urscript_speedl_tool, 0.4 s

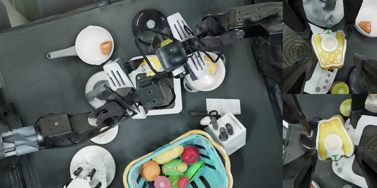R 10 639 78, 52 62 59, 41 42 -81, 47. L 43 632 101, -63 76 -20, -47 -17 86, 56. Camera 788, 0 100 3, 100 0 0

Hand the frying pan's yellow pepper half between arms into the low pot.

speedl(in_tool([0.000, 0.000, 0.000, 0.00, 0.00, 0.00]), a=5) # right
rq_move(118) # right
speedl(in_tool([-0.001, -0.001, 0.000, 0.00, 0.00, 0.00]), a=5) # left
rq_move(21) # left
